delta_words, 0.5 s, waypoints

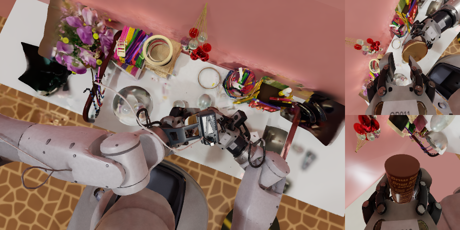R 93 692 70, -75 3 66, -49 64 -59, 61. L 58 610 59, 62 67 41, 22 36 -91, 36. Camera 855, 0 99 11, 100 0 0

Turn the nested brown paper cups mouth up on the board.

R right 0 tipaway 0 close 4 L right 21 down 36 away 19 tipaway 0 close 1
